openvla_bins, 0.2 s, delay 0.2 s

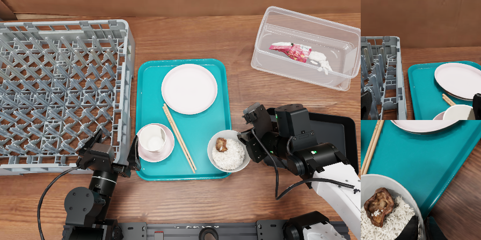R 173 47 713, -46 -10 88, 79 -49 36, 6. L -156 43 640, 20 -90 39, 98 17 -13, 88. Camera 788, -2 -33 -94

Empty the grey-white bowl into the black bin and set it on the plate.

146 124 126 128 140 132 0 128 128 128 128 128 128 255
